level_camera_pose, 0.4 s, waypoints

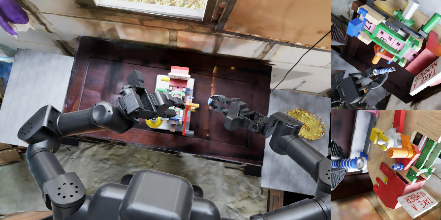R 200 1234 283, -66 54 52, 18 -56 81, 13. L 45 1082 215, 63 77 3, 67 -57 47, 37. Camera 1376, 0 98 19, 100 0 0
R550809321434554552518444581013 L511771304563577503567443547037

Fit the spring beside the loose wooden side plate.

R537807328419535547509428569000
